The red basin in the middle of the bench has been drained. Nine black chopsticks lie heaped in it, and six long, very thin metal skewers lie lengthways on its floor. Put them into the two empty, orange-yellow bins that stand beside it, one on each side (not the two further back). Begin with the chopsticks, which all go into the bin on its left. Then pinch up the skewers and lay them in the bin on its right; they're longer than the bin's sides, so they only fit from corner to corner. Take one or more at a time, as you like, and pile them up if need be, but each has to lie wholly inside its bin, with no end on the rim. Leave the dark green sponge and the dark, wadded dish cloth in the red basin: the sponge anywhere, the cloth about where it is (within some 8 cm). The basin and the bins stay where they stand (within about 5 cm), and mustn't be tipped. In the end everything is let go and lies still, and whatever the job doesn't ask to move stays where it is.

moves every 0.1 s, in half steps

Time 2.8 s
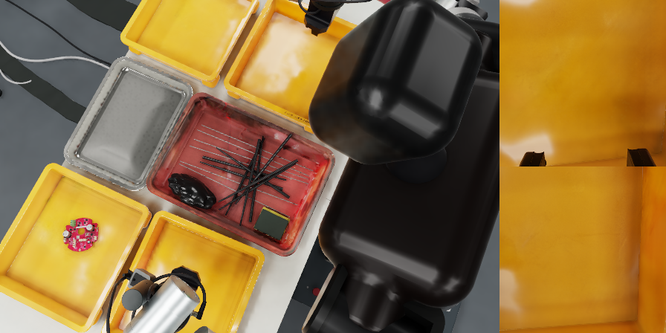C577 R548741402502600502550497587045e603691375 L463740234498599510540491591045e514698193

L507498515
L514498531
L528494560498502501491e474488501
L534492579496502500491e459484506
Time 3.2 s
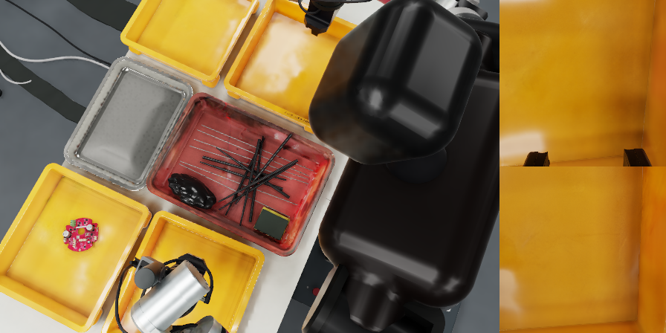C577 R548741402502600502550497587045e603691375 L468740243499600509538492592039e510697194

L543492597496504500486
L547490606494504501490
L549488612494506501491e417476554
L548488610494506501495
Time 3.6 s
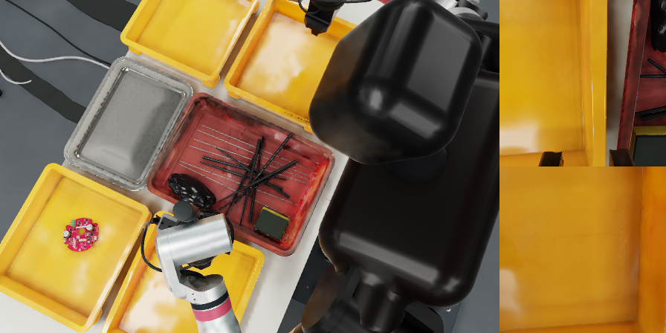C577 R548741402502600502550497587045e603691375 L478738264500600505539496592024e497694203

L547488611494506501500
L550488613496504500500e431474604
L542488602496504502500
L537490591
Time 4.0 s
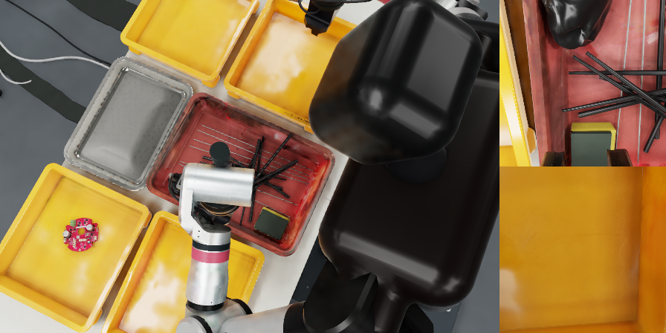C577 R548741402502600502550497587045e603691375 L488736286500600501540499592023e485690222

L528494564498502501500e477480570
L517494543e477476546
L505496520
L502498508
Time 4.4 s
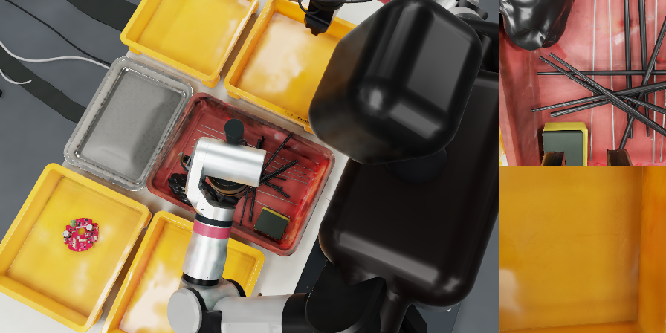C577 R548741402502600502550497587045e603691375 L491736293500600500541500591023e483687231

hold
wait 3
L512510508500492500500
L524518513500484500500
L543532522499464498500e511512524
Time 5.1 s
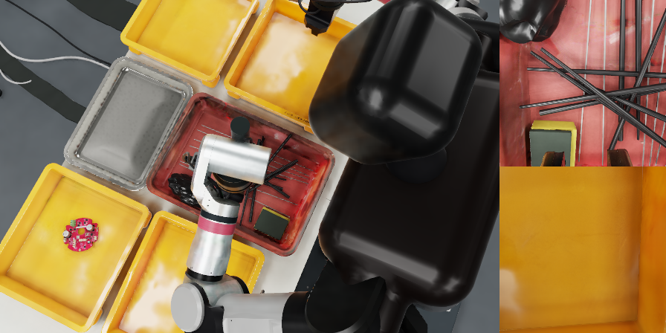C577 R548741402502600502550497587045e603691375 L495738295500600500530500595023e484689233

L555542528499444498500e517516532
L555542529500440500492
L555540529500436500492
L559546528499434498500
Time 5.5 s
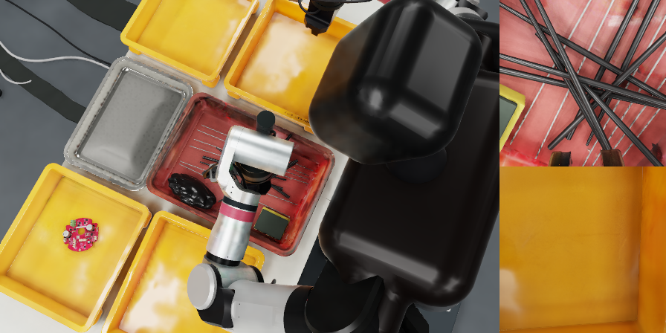C577 R548741402502600502550497587045e603691375 L505747302499600501483499598015e491695240

L563550531499434498500e539526533
L562556529499452498500e528514531
L553558529500472500500
L534546517500486500500
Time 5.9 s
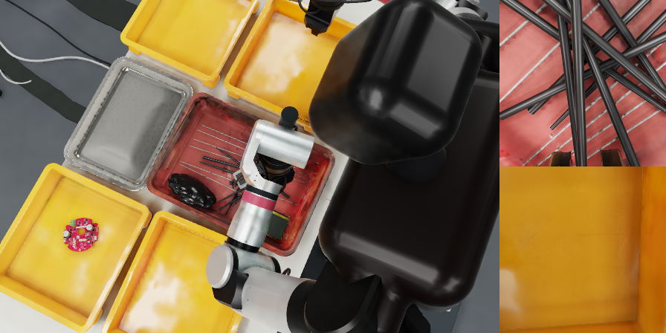C577 R548741402502600502550497587045e603691375 L516758308500600501453499588015e498699246

L520536506
L507520501e489490509
L504506498e484488508
L493500499
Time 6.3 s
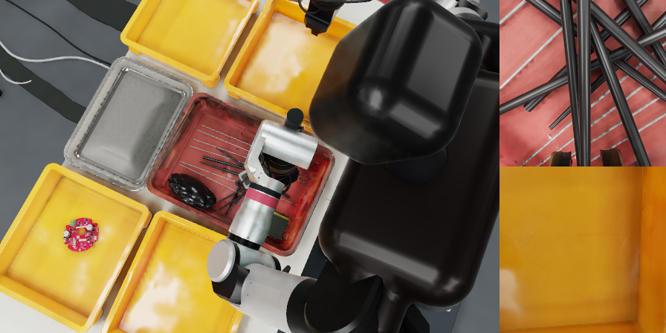C577 R548741402502600502550497587045e603691375 L519761309500600500452500588015e498699247

hold
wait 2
L497520497
L495540498
L497538495
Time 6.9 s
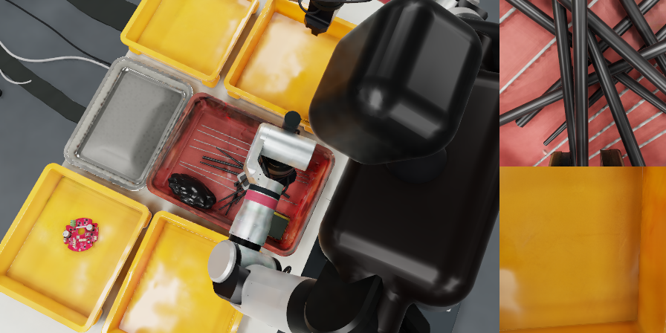C577 R548741402502600502550497587045e603691375 L517766309500600501452499588015e498699247

L501526497e495496504
L504516500e493492508
L497510499
L499504498498500501485
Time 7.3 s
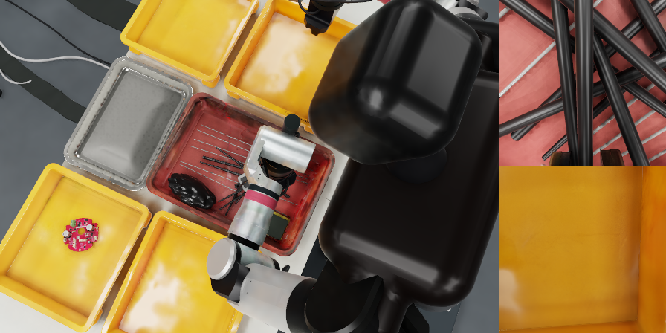C577 R548741402502600502550497587045e603691375 L518769308500600500452500588011e498699247

L499502498498500501485
L501500502500500500494
L501498502500500500494
L501498502500500500494
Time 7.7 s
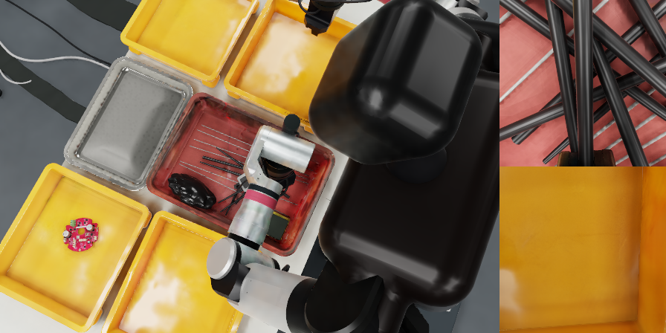C577 R548741402502600502550497587045e603691375 L518769308499600500452500588007e498698247

L503482501
L503464501
L499436503
L496418502
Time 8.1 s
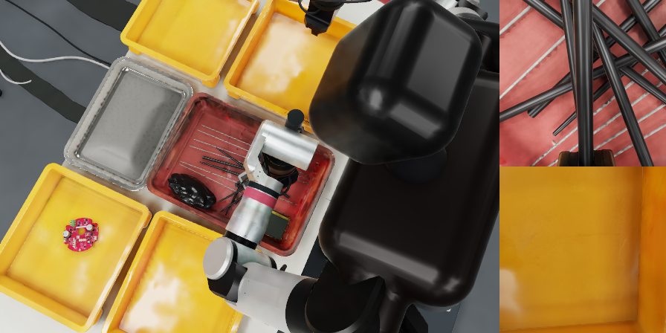C577 R548741402502600502550497587045e603691375 L518760308500600499452501588007e496696248

L495430504e462464513
L495448504e461460516
L492472502
L496492502
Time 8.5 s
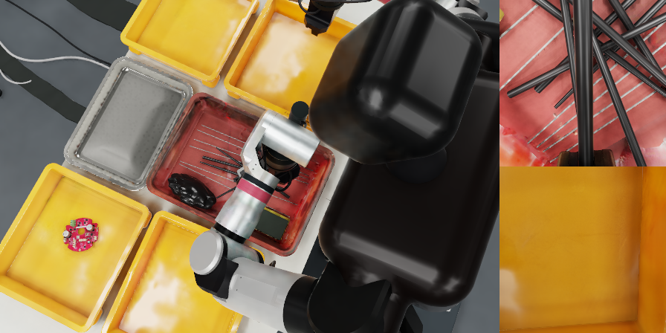C577 R548741402502600502550497587045e603691375 L518751309500600500452500588007e490691250

hold
hold
L492490484
L486480469
L467482434499496498494
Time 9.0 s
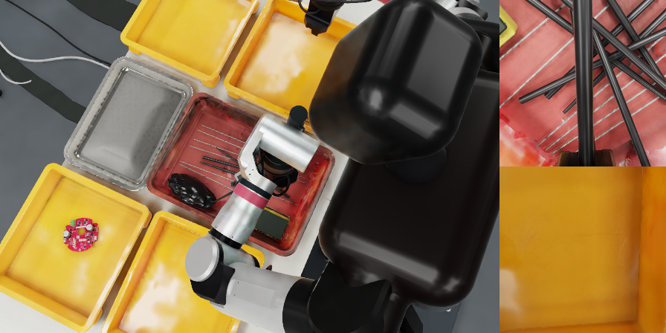C577 R548741402502600502550497587045e603691375 L516748304500600500452500588007e488690245

L454488405499490498494e447466405
L444496383500478500494e451460379
L439496378501472502494
L440500374498464501494
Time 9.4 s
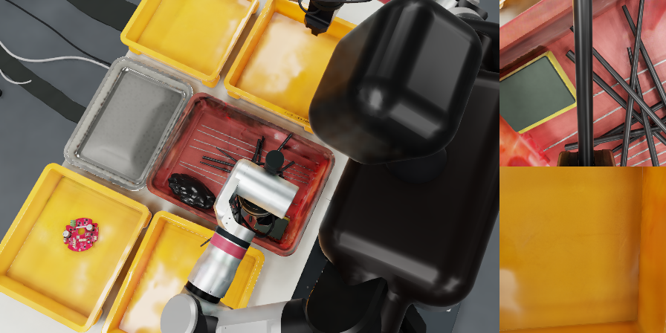C577 R548741402502600502550497587045e603691375 L504747281500600500438500578007e480682221

L440502374498458501494
L441502373500456500494
L441500371497456499494
L442510370497460499494
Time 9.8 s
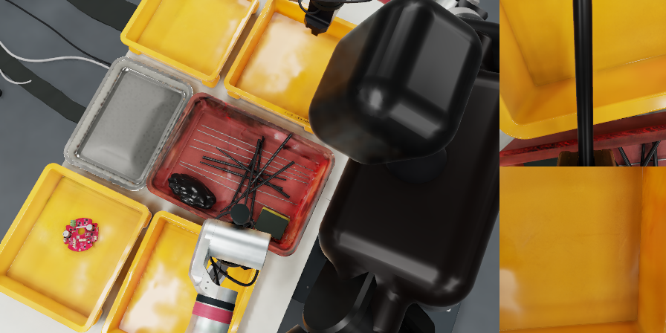C577 R548741402502600502550497587045e603691375 L492748256500600501417500555007e483670194

L441520373498462501494e546426399
L453556389496468500494e546466433
L465584410497474499494
L483596444499488498494
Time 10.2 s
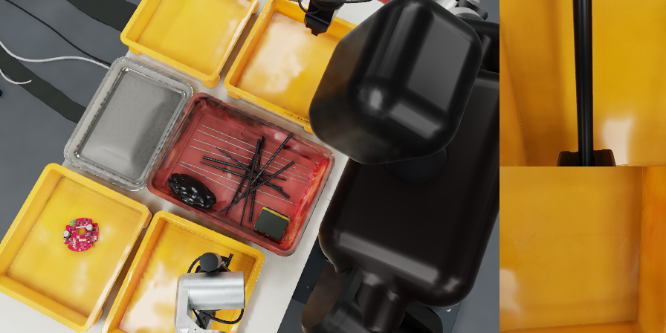C577 R548741402502600502550497587045e603691375 L482760236500600501407500537007e491664181

L494598468
L506576493
L505550497
L503524501
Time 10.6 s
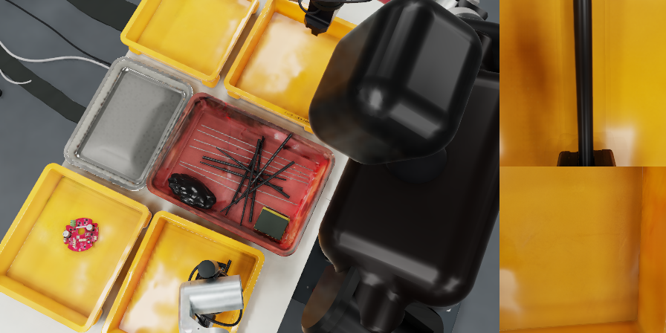C577 R548741402502600502550497587045e603691375 L482773234500600500407500537007e493671183

L504508498
hold
hold
hold
L502500499498500501514
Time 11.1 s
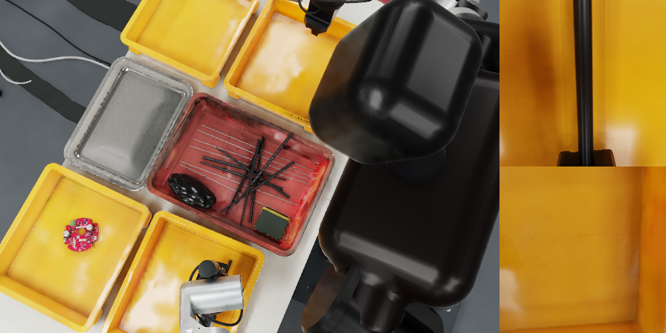C577 R548741402502600502550497587045e603691375 L482774234500600500407500537008e493672183

L502498499498500501509
L503480503500500500505
L501464502
L499436512
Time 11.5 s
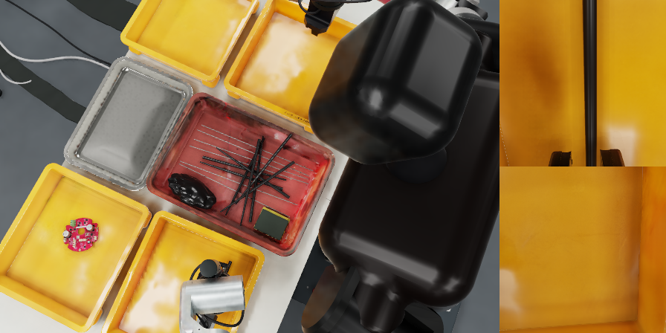C577 R548741402502600502550497587045e603691375 L483769234501600499407501537015e492669183

L502414523
L506414557501496502500
L514426582501494502500
L523452613503496503500
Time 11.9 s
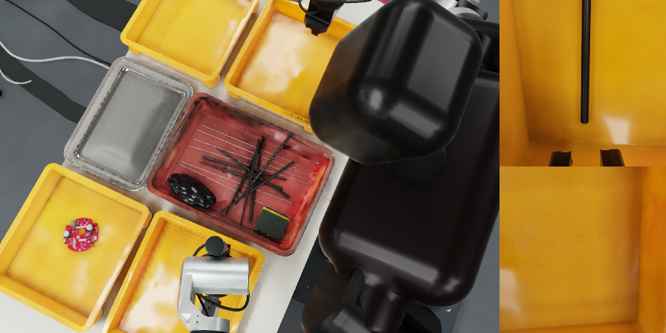C577 R548741402502600502550497587045e603691375 L486753246501600498406501533015e489669187

L528476622503494503500e488592583
L533490628503492501500e493598600
L531496629503490501500
L531496629503492501500
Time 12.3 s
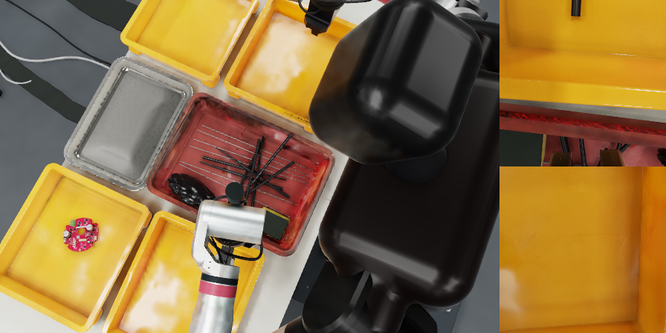C577 R548741402502600502550497587045e603691375 L493752271500600499404501527015e487686207

L532496626503492501500
L529496625501494502500
L531496624500494500500
L531504624e505502625
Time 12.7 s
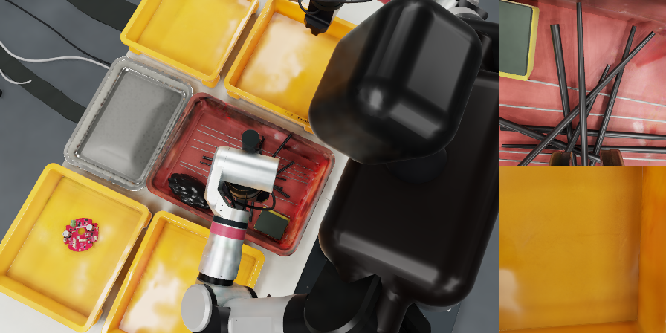C577 R548741402502600502550497587045e603691375 L499752296501600499402501521015e488693232

L532512622501496502500e512492622
L523530597
L520548577
L509548538
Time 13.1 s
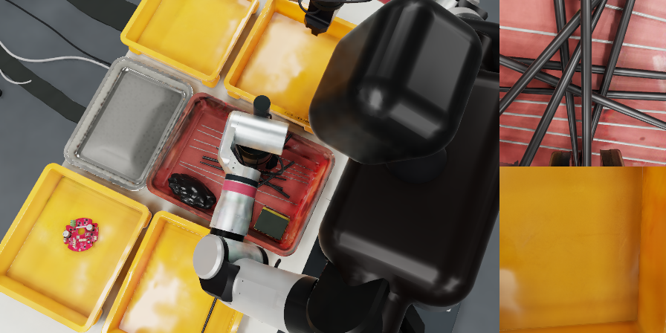C577 R548741402502600502550497587045e603691375 L504760314500600500402501520015e492693250

L505536515
L499520503
L502506499e495494503
Le492492502
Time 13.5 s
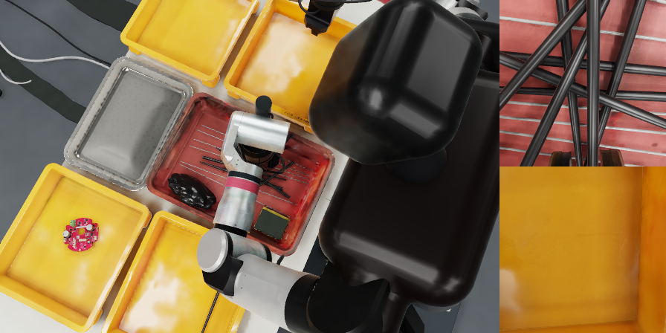C577 R548741402502600502550497587045e603691375 L505764316501600500402501520015e494693252

L494498501
L496498502
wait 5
L498518501
L496536500
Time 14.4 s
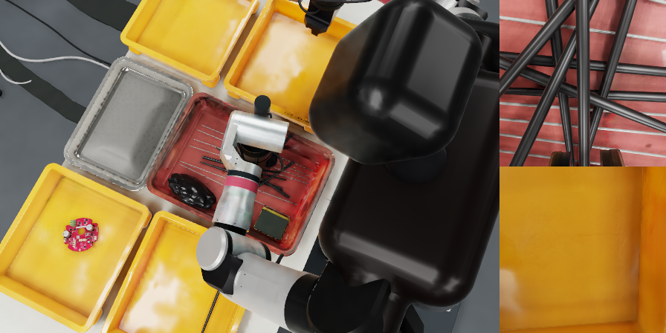C577 R548741402502600502550497587045e603691375 L504766316500600500402500520015e494693253

L501536497
L503526497
L504518498
L503514497
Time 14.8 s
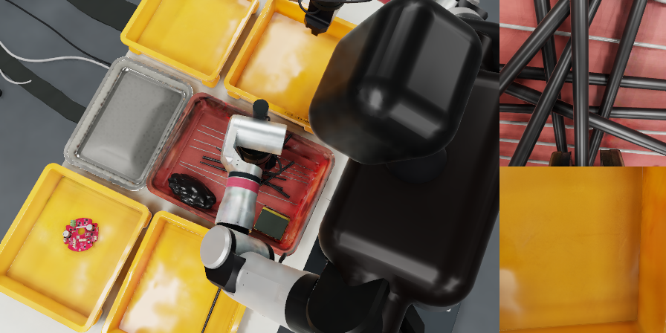C577 R548741402502600502550497587045e603691375 L503770316500600500402500520015e495694253

L504508498500502500485
L502504499500502500485
L502502499500502500494
L502502499500500500494
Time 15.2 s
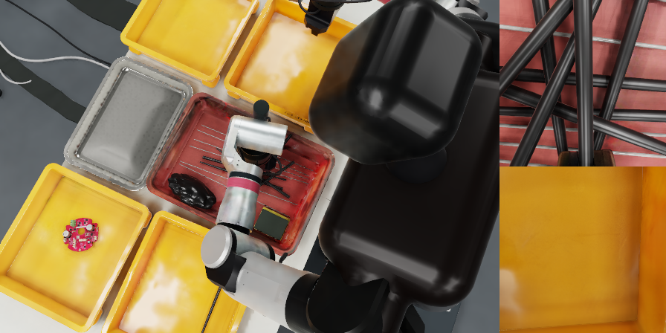C577 R548741402502600502550497587045e603691375 L503771316499600500402499520007e495694253

L502502499500500500494
L504482498
L504464498
L498432501
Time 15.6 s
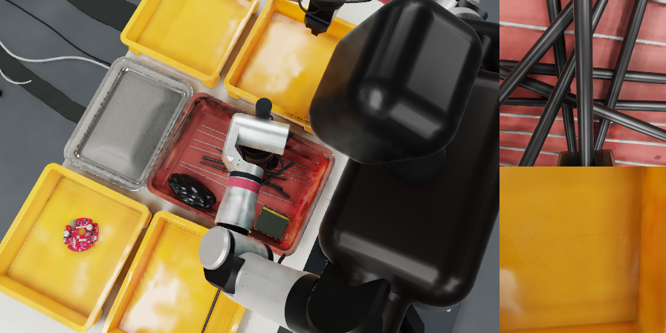C577 R548741402502600502550497587045e603691375 L505766315500600499402500520007e494693253

L494410501e463468497
L494420505e465466501
L493442503
L496470500
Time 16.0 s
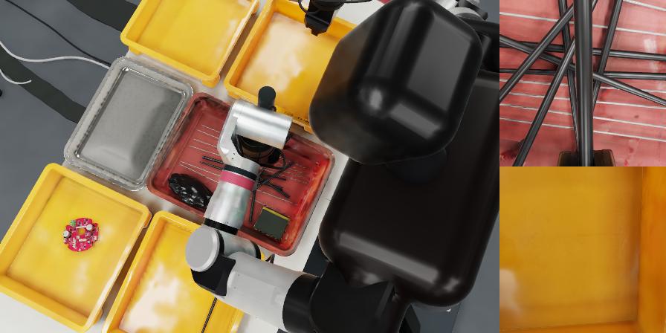C577 R548741402502600502550497587045e603691375 L504752316499600500402500521007e489688253

L496490502
hold
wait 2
L492488484
L488478468
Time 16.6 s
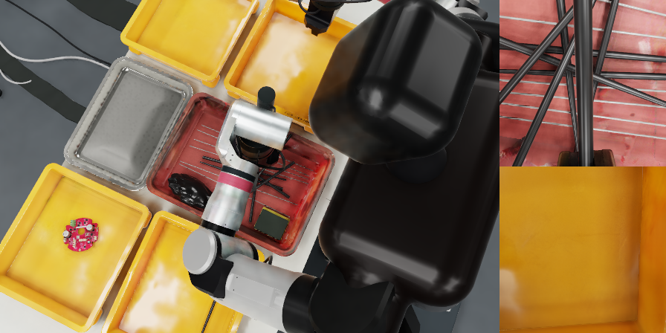C577 R548741402502600502550497587045e603691375 L503750314499600500402499521007e487687250

L474482430
L466490399499502498494e457480401
L460498375499504498494e456472377
L457500368500508500495
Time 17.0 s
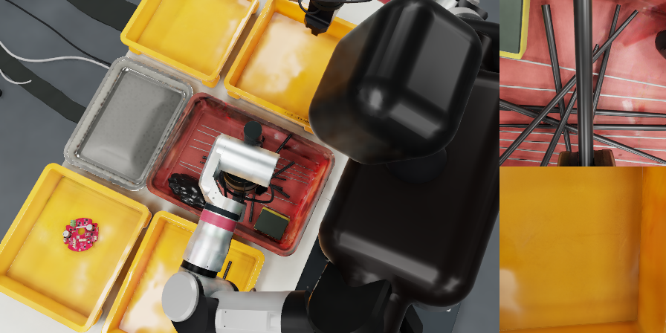C577 R548741402502600502550497587045e603691375 L496747294500600501403500524007e480683231

L459504363498510501495
L458502365498508501495
L460502365497508499495
L457502364497508499495
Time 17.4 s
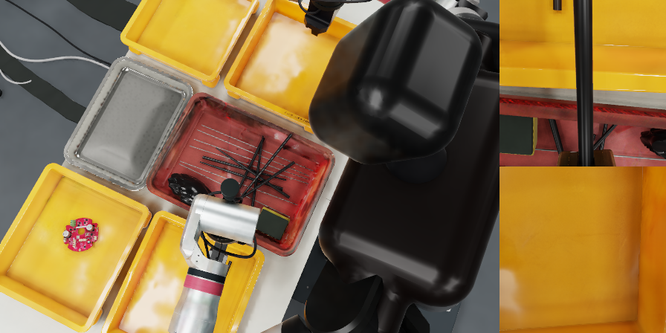C577 R548741402502600502550497587045e603691375 L487747266500600500405500531007e480673204

L457510364498508501494e536436378
L460520365498508501495e545434393
L471554384497506499494
L473582402
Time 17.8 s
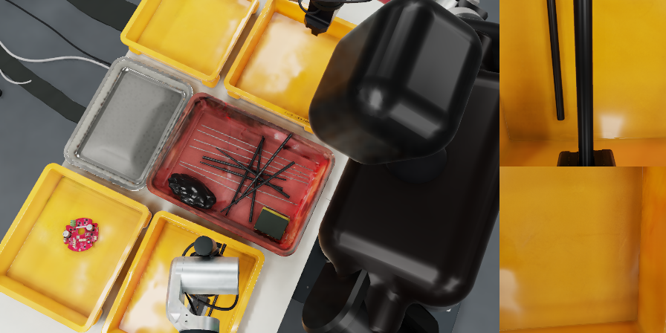C577 R548741402502600502550497587045e603691375 L479755243499600501407499537007e486663186

L489596437
L497598464
L507576490
L507550497e517542508
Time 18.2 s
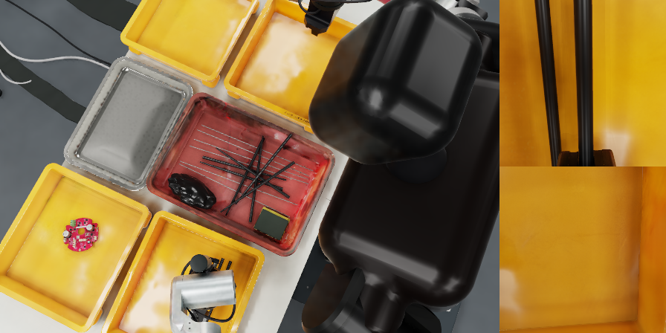C577 R548741402502600502550497587045e603691375 L478772236500600500407500537007e490670185

L504524500e512524503
L504508498
hold
hold
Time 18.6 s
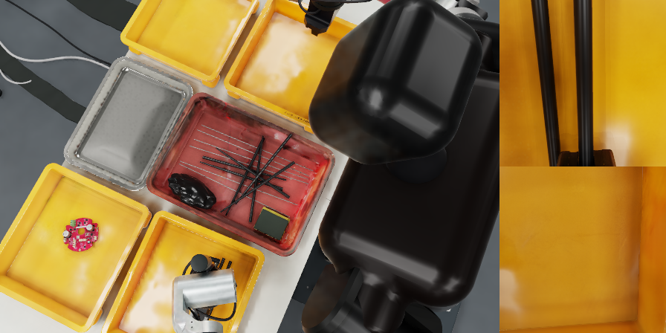C577 R548741402502600502550497587045e603691375 L478774236500600500407500536007e491672186

L502500499500502500514
L502498499500502500511
L502482499500502500507
L502464499
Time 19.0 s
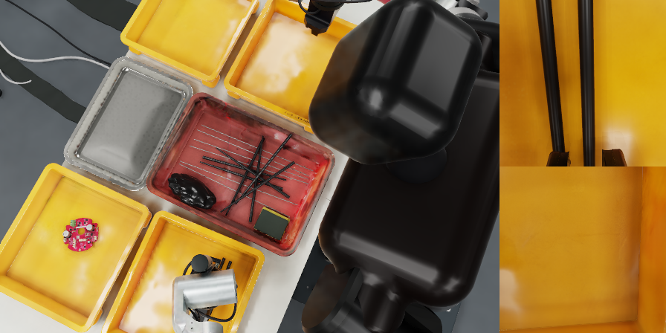C577 R548741402502600502550497587045e603691375 L479771236500600500407500538017e490671185

L502432510
L505410520500504500500
L520410548501514502500
L534418568501520502500
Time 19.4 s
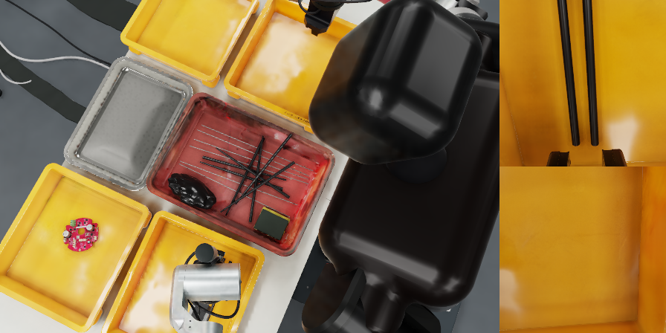C577 R548741402502600502550497587045e603691375 L482755242500600498410501543017e488666186

L549446596503526501500
L556472611503528501500e484580571
L565488617504532498500e491592590
L563494618504534498500
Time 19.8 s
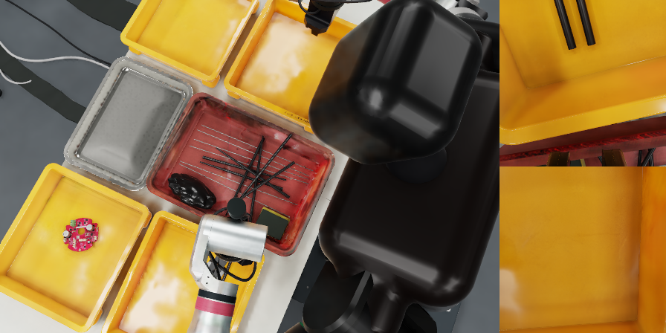C577 R548741402502600502550497587045e603691375 L494749263500600499420501560017e485678201

L564498616503534501500
L564498616503534501500
L564498614502530499500
L563498612502528499500
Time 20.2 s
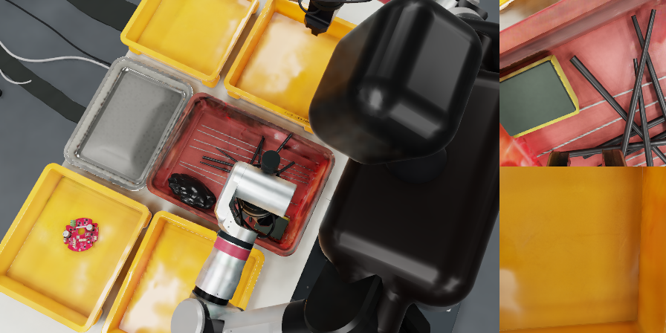C577 R548741402502600502550497587045e603691375 L507750286500600499436501577017e485689225

L562512610503524501500
L560526607503518501500e522506620
L548548579500510500500e525504588
L530564555
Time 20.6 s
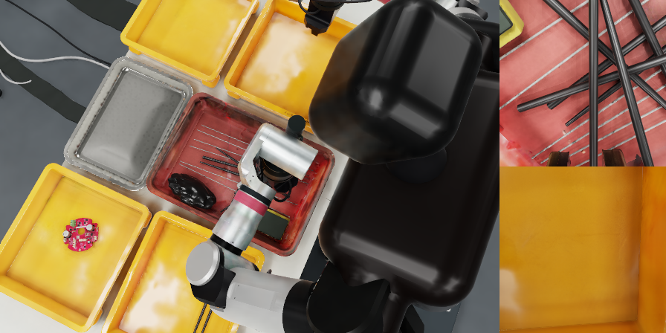C577 R548741402502600502550497587045e603691375 L517757305500600500444500583017e489692246

L516558526
L510542508
L503522501
L502506499
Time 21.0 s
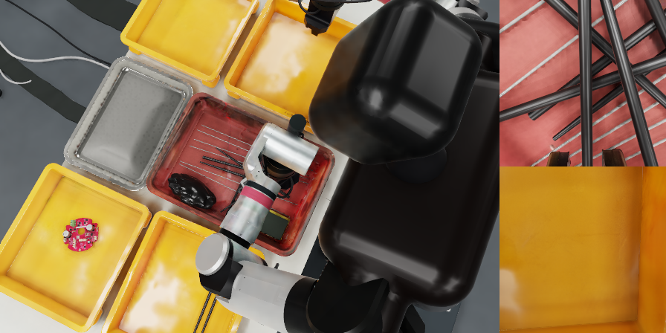C577 R548741402502600502550497587045e603691375 L519765307500600500444500583017e493694248

hold
hold
L501520502
L501540502
L503536497
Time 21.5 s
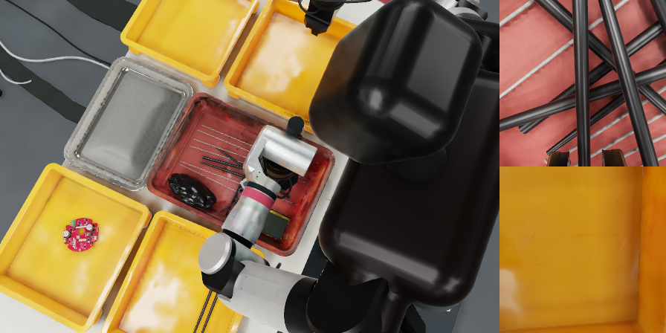C577 R548741402502600502550497587045e603691375 L519769307500600500444500583017e494695248

L503524497
L502516499
L502512499
L503506501500500500483
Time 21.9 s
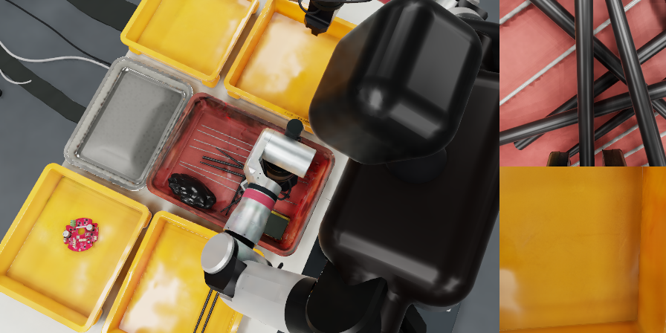C577 R548741402502600502550497587045e603691375 L519772307500600500444500583012e495696248

L503502501500500500483
L503500501500500500494
L502500499500500500494
L500500500500500500494
L500486500
L500472500
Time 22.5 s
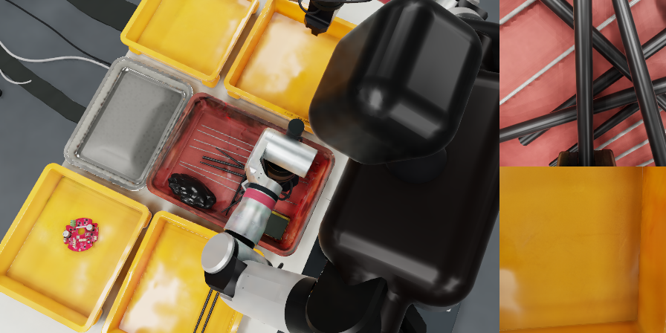C577 R548741402502600502550497587045e603691375 L519771307500600499444500583007e495696248

L497448503
L496432502
L495422504
L495418503
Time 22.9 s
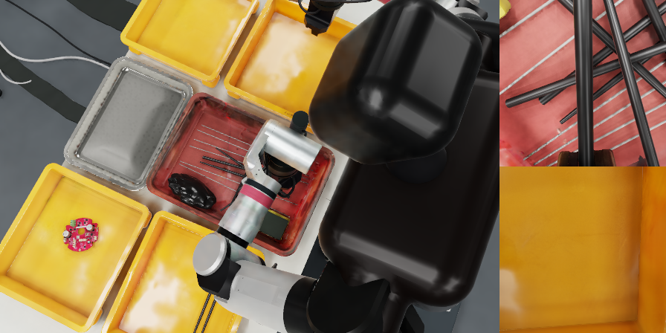C577 R548741402502600502550497587045e603691375 L520757307500600499444501583007e491693249

L495436504
L495456504
L496480502e479474507
L496492502e483478506
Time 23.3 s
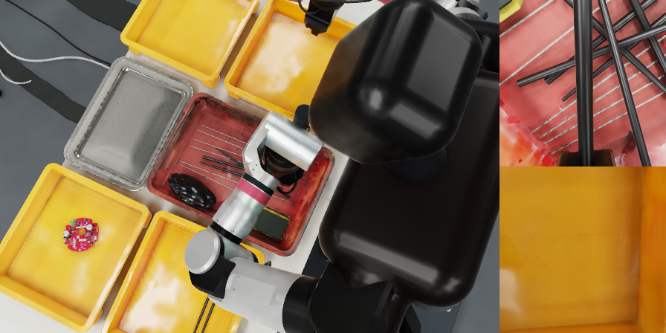C577 R548741402502600502550497587045e603691375 L520750307500600500444500583007e488689250

L494498501
hold
hold
L490488487
L481478473
